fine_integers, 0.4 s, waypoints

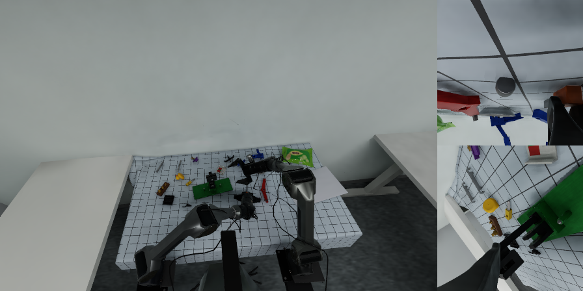R 421 -83 129, 16 79 -59, -56 -43 -71, 100. L 345 -151 23, 72 -14 -68, 20 98 1, 12. Camera -113 7 984, 66 -1 -75, -5 -100 -3
42103,-8291,12897,-20839,7319,1602,10035,34489,-15114,2316,2415,23111,-956,1163

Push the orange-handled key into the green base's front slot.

42105,-8293,12921,-20854,7299,1585,10040,33805,-13401,4774,1862,23081,-899,0
